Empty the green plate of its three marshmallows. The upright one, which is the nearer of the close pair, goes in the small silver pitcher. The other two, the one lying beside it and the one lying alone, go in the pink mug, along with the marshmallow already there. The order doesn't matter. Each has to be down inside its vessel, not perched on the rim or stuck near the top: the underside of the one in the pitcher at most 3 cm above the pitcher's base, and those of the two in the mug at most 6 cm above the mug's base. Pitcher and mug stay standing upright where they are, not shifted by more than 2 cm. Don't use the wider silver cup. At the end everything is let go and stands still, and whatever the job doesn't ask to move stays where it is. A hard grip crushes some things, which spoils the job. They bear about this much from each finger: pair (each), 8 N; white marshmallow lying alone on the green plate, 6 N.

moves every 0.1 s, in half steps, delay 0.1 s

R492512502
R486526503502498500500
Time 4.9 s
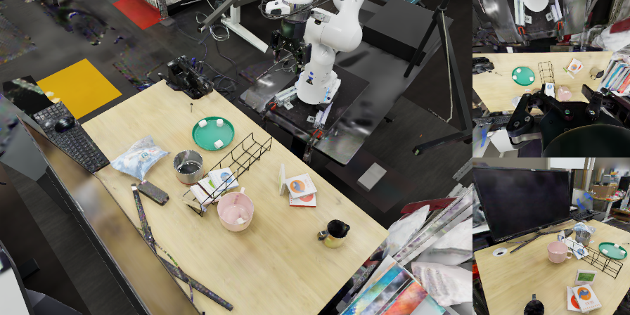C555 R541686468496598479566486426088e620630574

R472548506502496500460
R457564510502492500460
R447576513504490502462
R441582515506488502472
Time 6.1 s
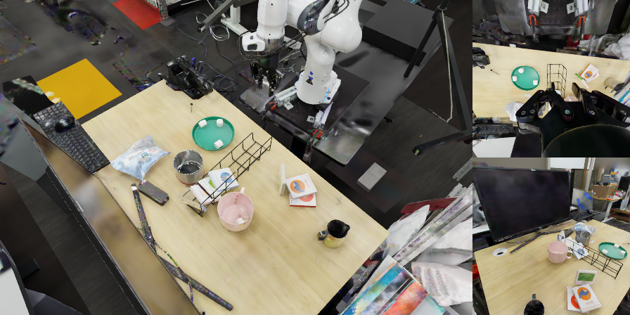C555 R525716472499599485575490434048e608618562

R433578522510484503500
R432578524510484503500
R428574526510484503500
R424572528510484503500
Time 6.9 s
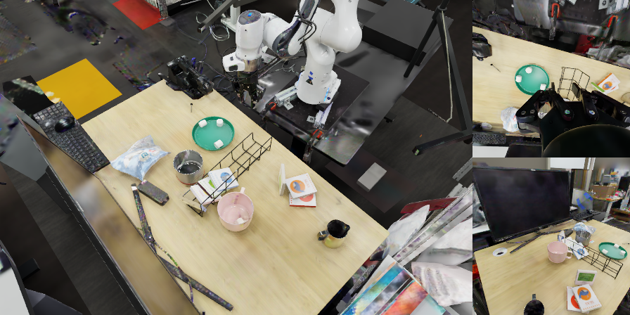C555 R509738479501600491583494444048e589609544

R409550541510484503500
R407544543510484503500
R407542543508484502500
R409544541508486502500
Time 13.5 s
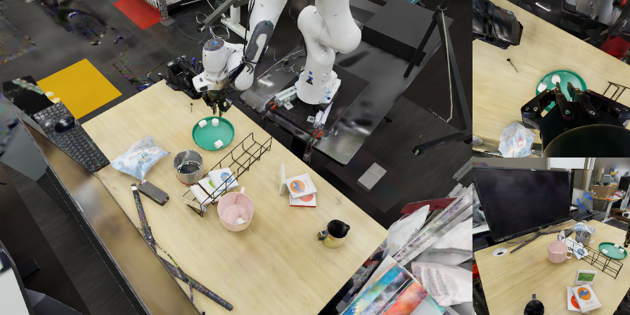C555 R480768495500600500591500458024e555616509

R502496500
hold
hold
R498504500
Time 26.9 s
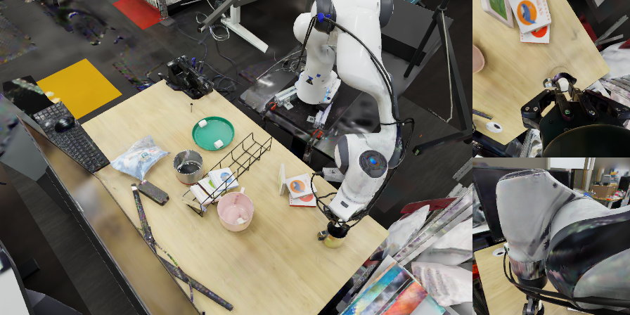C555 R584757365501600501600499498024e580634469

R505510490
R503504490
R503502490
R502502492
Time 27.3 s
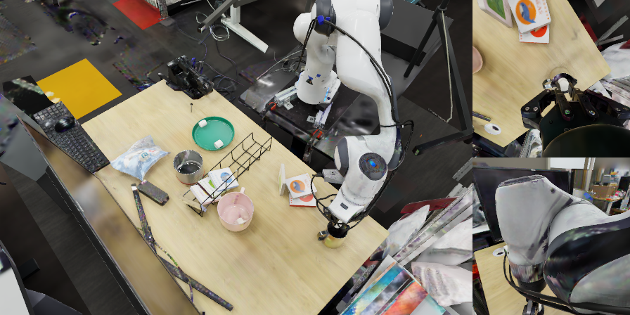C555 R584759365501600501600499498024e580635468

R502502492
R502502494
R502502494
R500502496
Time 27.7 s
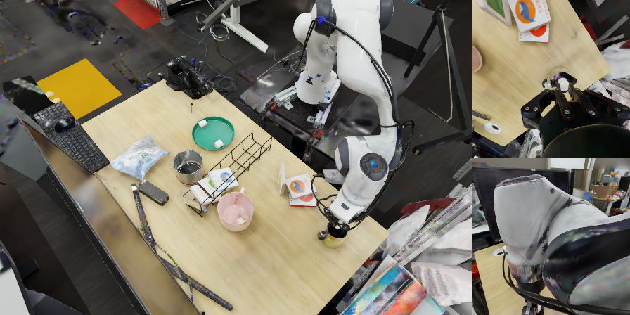C555 R585759364501600501600499499024e580635468

hold
hold
hold
hold
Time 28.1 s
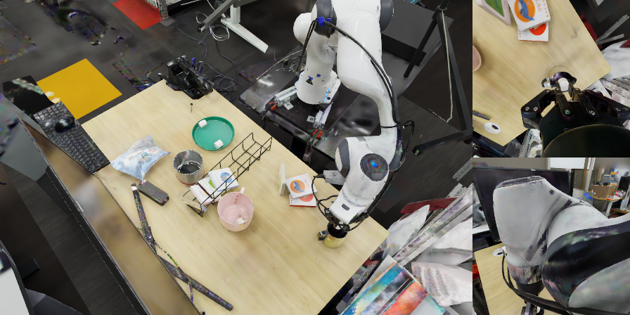C555 R585759364501600500600499499024e581636468

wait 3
R500504498
R500510496
R500512496
R502516494
R502518492
R502514492
R500516492
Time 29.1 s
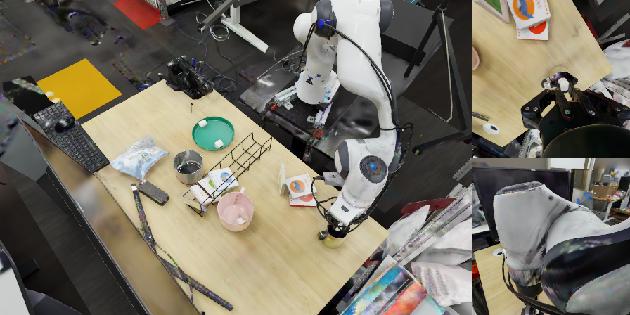C555 R585761363501600500600499499024e581637467

R500516492
R500514494
R500516496
R500516496
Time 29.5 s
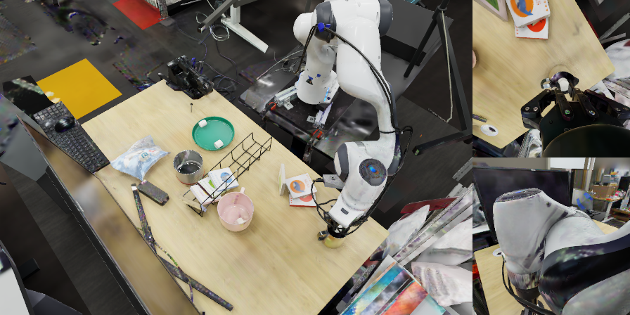C555 R585763363501600500600499499024e581638466

R500514496
R500516496
R500516496
R498514498
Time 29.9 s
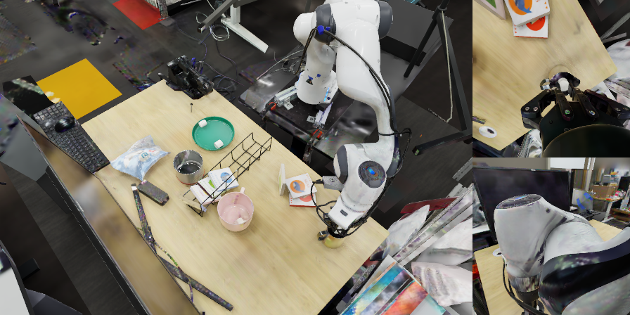C555 R585766363501600500600499499024e581639465

R498516498
R498516498
R500514498
R500516498
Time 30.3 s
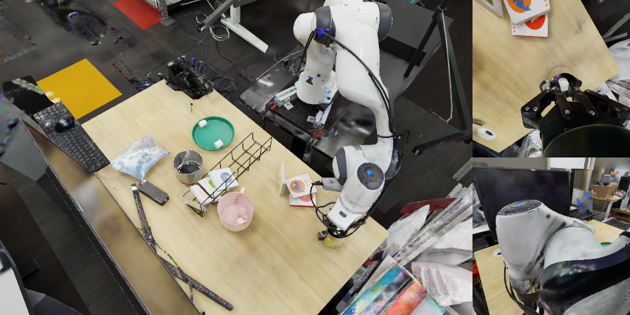C555 R585768363501600500600499499024e581640464

R500516496
R500514496
R500516496
R500518498
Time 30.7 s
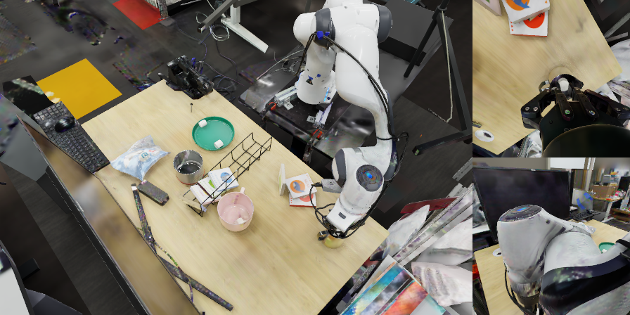C555 R585770363501600500600499499024e581642463

R498514498
R498516498
R498516498
R500514496
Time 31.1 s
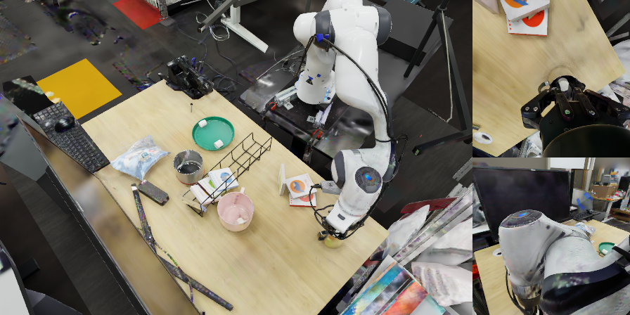C555 R585772363501600500600499499024e581643462

R500510496
R500506496
hold
hold
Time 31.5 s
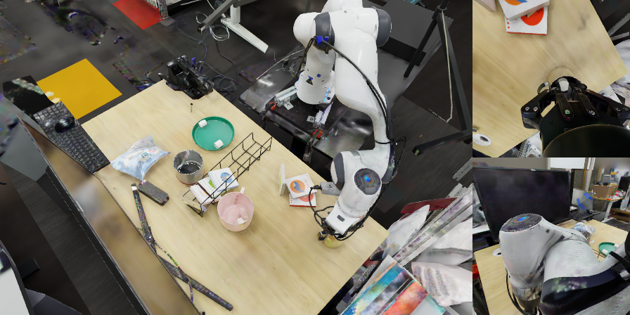C555 R585774363501600500600499499024e581644462

hold
hold
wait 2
R500500502500498500507
R500500502500498500507
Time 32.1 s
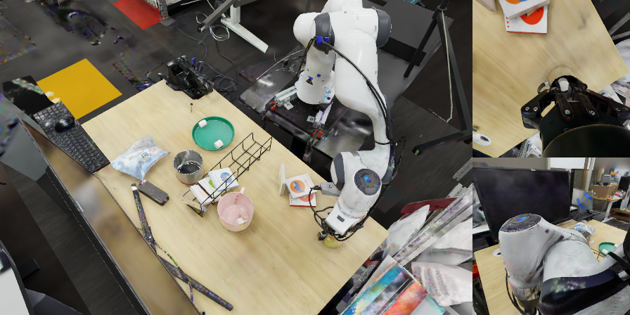C555 R585774362500600500600500499026e581644462

R500500502500498500505
hold
hold
hold
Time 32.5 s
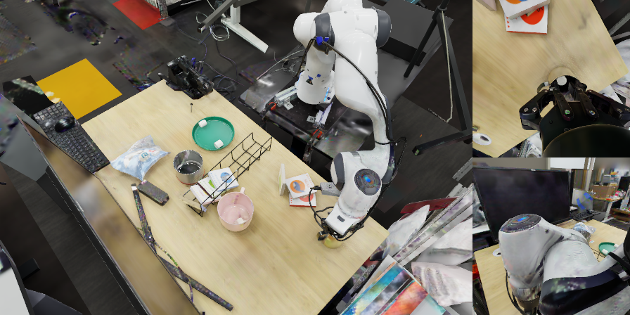C555 R585774362500600500600500499032e581644462

R500490508
R501480512
R501456514
R501432514
R501408516
R501394522
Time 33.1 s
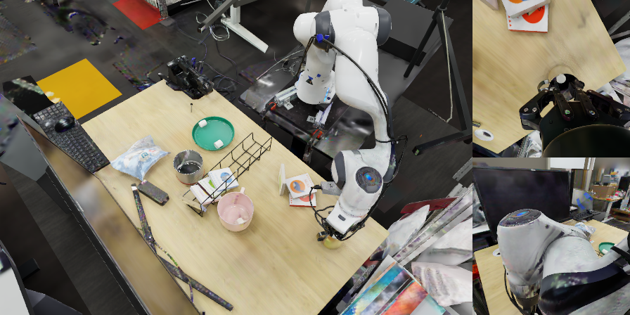C555 R585770361500600498600500499032e581642463

R496390534504496498513
R491392546506494498513
R478406563506490498510
R465420578508490496500
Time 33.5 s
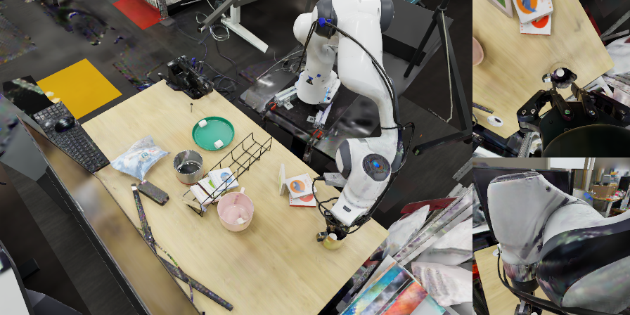C555 R583756360498600497600502500044e581635468

R455440592508490496500
R448454599506490494500
R448468605506488494500
R448474605504488494500
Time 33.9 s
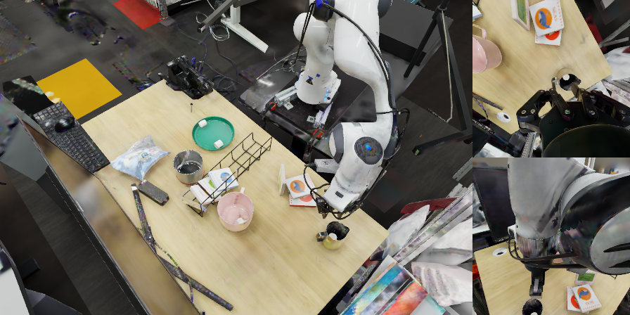C555 R575748368497600499600503504045e579628475

R452480601502488492500
R452484597500488492500
R452486595500488492500
R453488593498488494500
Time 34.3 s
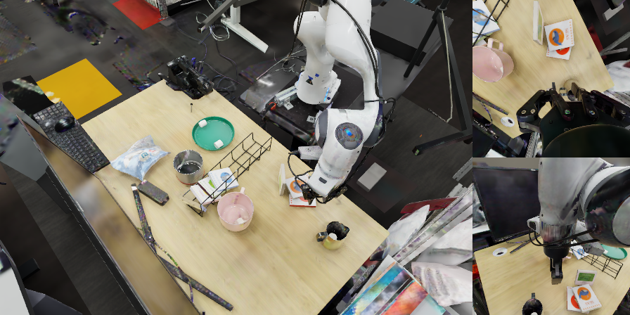C555 R565746380497600501600502509045e576622483

R453488591498488494500
R453488591498488494500
R451488591498488494500
R449488589498486494500
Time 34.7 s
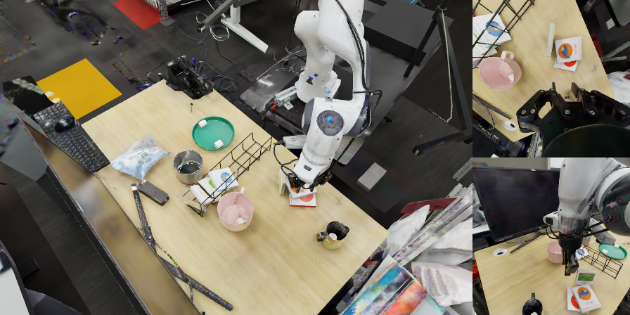C555 R555746391498600501599502515045e575619489

R449488589496486494500
R449488587496486494500
R449488587496488496500
R451488585496488496500
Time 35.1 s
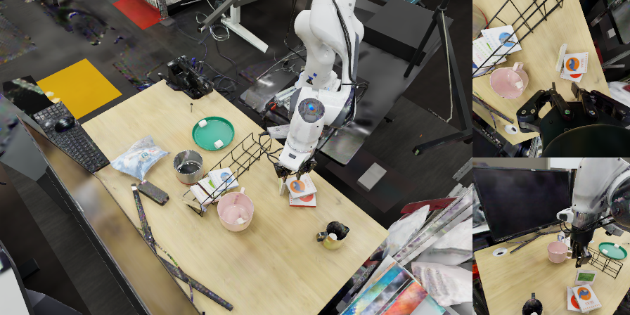C555 R545746402498600502598501521045e574616496

R451488585496488496500
R451490585496486496500
R451490583496486496500
R451490583496486496500
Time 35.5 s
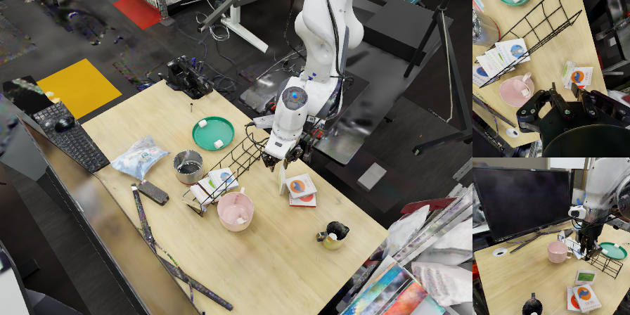C555 R535746412498600502596501527045e573613501

R451490581496486496500
R451490581496488496500
R451490579496488496500
R451490579494488496500
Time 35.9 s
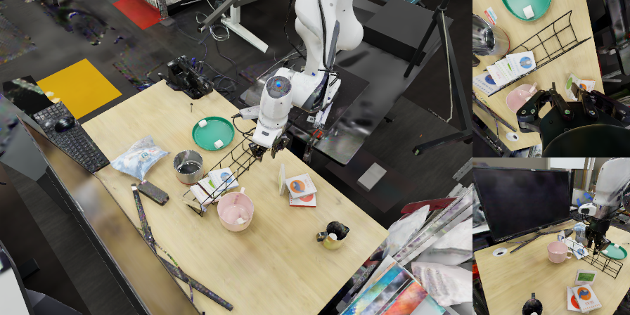C555 R525746423498600503594501533045e573612506

R451490577494486496500
R451490577494486496500
R451490577494486496500
R452492575494488496500
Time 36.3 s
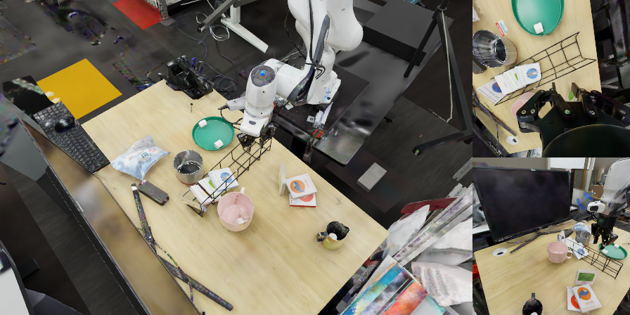C555 R515746434498600503592500539045e572611510

R454492575494488496500
R454492573494488496500
R454492571494488496500
R452492571494488496500
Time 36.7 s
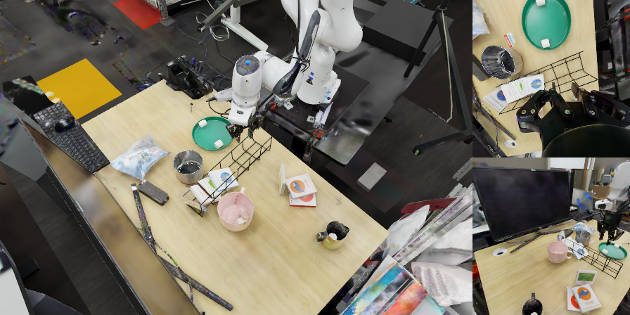C555 R505746445499600503590500544045e571610513

R452492571494488498500
R452494571494488498500
R452496569494488498500
R452496569494488498500
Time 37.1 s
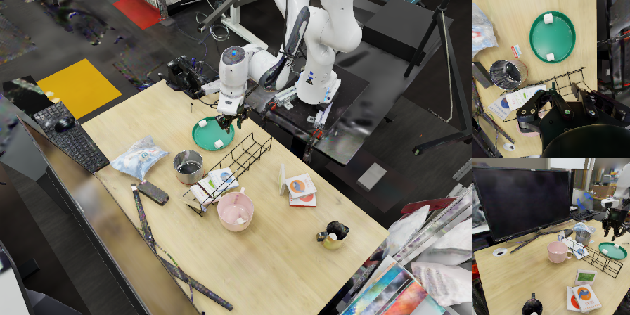C555 R496746456499600503587499549045e569610515

R450500567494488498500
R448504567494490498500
R446510565494490498500
R444514563494490496500
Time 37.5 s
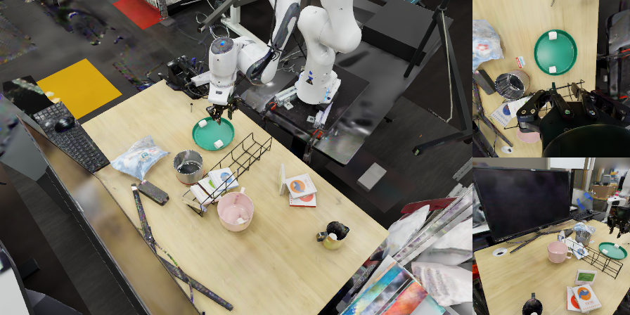C555 R487746467499600503584500554045e567610517

R440518561494490496500
R437522558496490498500
R435526556496492498500
R437530554496492498500
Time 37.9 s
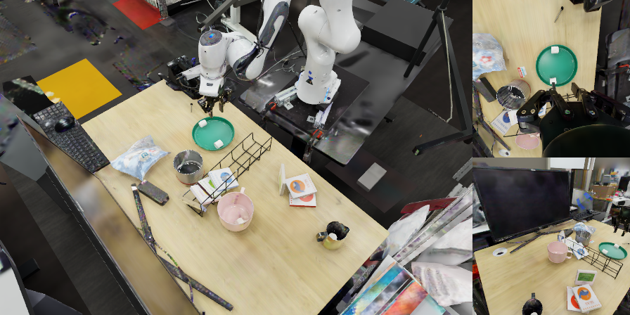C555 R478748477499600502582499557045e564611516

R439540553496494498500
R439548551496494498500
R445560543496496498500
R454566535
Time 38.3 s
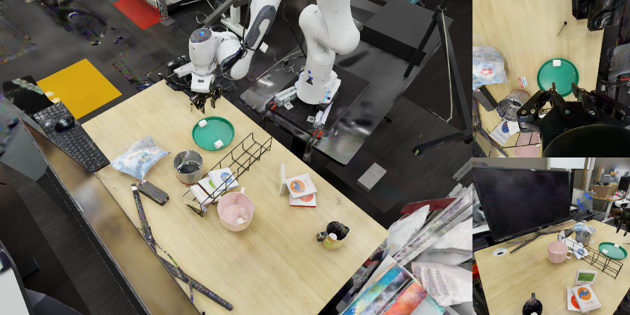C555 R470753487500600502580499560045e557614514

R465556522
R475554513
R482546503
R486542499494500500500
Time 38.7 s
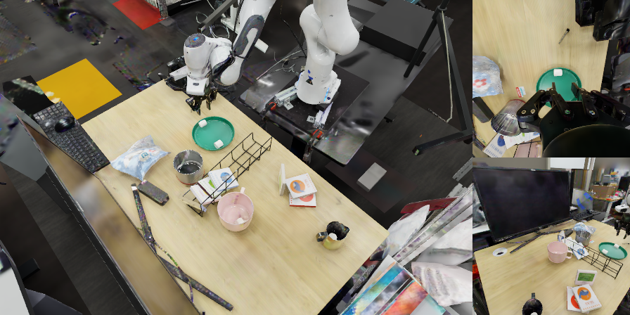C555 R465761492500600503580498560045e550618510

R490536497494500500500
R492530498494500500500
R492524496494500500500
R494522494494500500500
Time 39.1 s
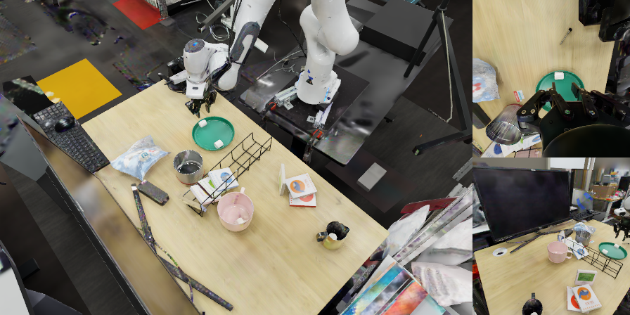C555 R464766492500600503580498560045e546621508

R494522494494500500500
R496522494494500500500
R496520494494500500500
R496514494494500500500
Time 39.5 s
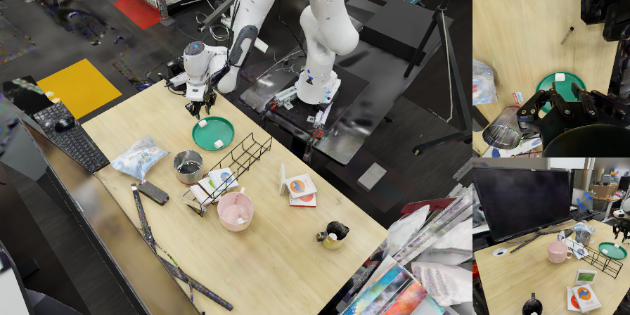C555 R464769493500600503580498560045e545622507

R496508494494500500500
R498504494492500500500
R498502494492500500500
hold
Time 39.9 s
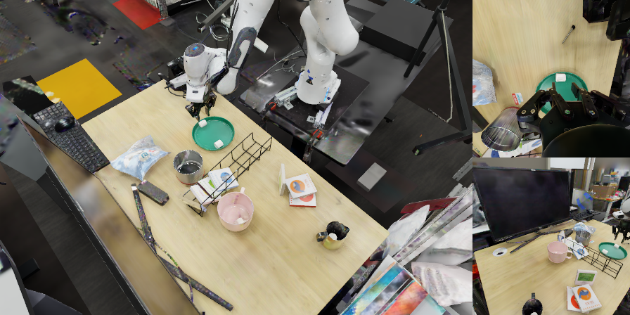C555 R463771492500600502580499560045e544623507

hold
hold
hold
hold
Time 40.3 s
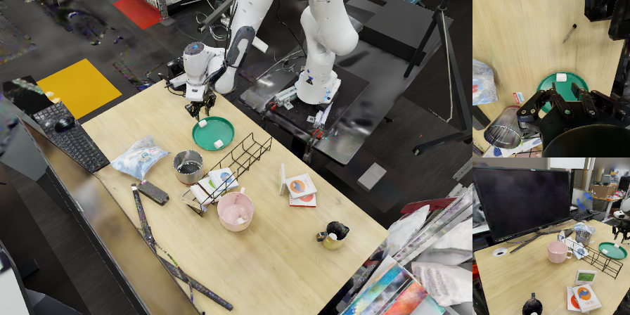C555 R463771492500600500580500560045e543623507

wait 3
R500510500500498500500
R498520500500496500500
R498532498502494500500
R496540500
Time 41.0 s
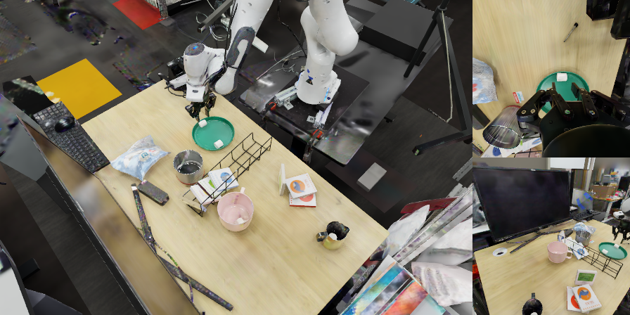C555 R463772492500600500579500561045e542623507

R496542500
R496542500
R496536500
R494530500
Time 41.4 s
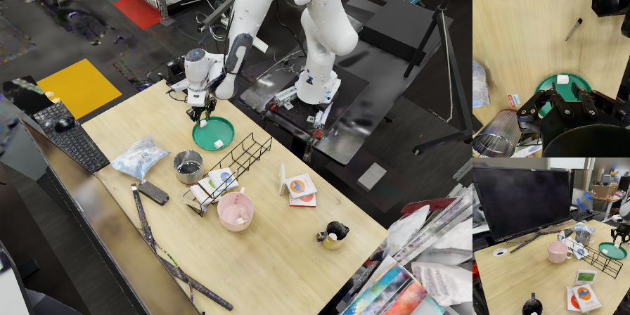C555 R463778492500600500578500562045e539626505

R494522500
R494518498
R496514498
R496510498
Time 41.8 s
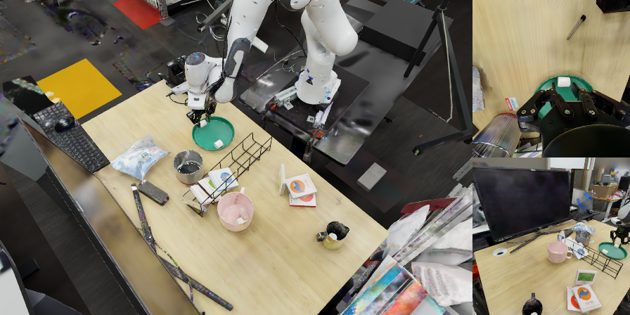C555 R463781492500600501578500562045e537628504

R498508500
R498506500
R498504500498500500480
R498502500498500500480
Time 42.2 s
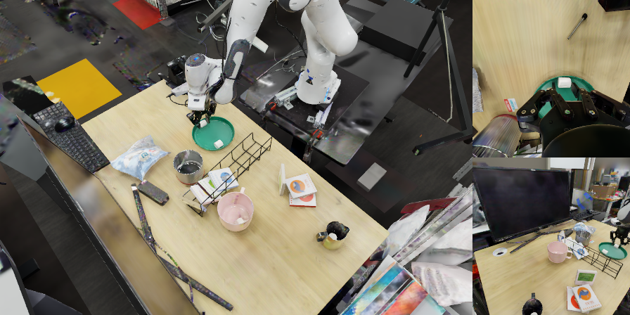C555 R463782492500600501578500562043e536629504

R498502500500500500484
R498502500500500500493
hold
hold
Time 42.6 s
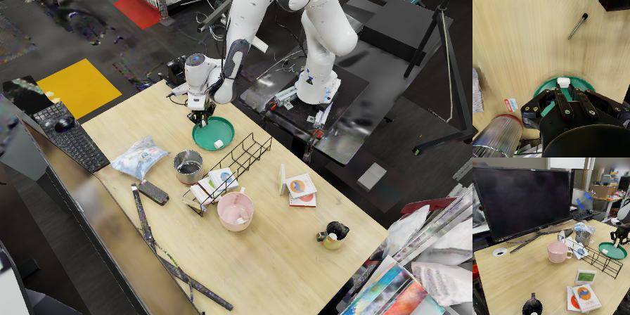C555 R463782492500600500578500562025e536629504

R500486500
R500470500
R502440500
R506412502
R514404505
R522408507
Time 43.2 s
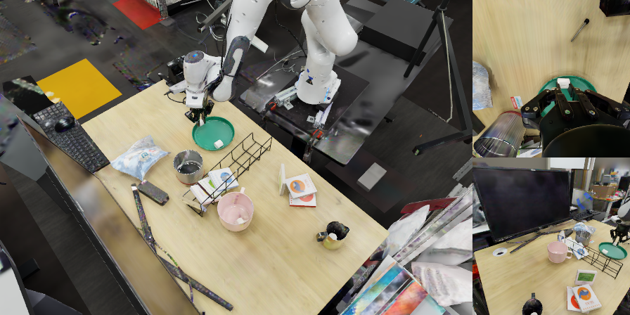C555 R460777491498600499578502563025e538627505

R527434510502502494500
R533460510504502494500
R533478512504502494500
R531488512506502494500
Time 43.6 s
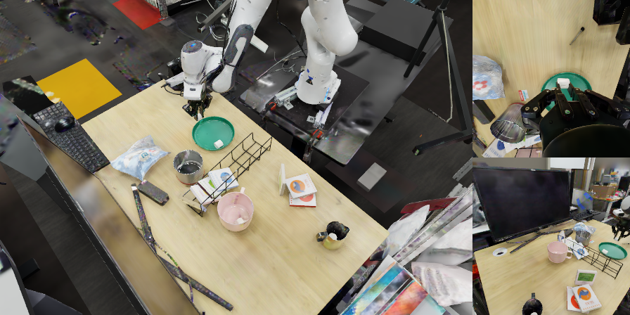C555 R460769490498600498577503564025e543623508

R527488510506502494500
R525488509506502494500
R522486507504504496500
R516488505
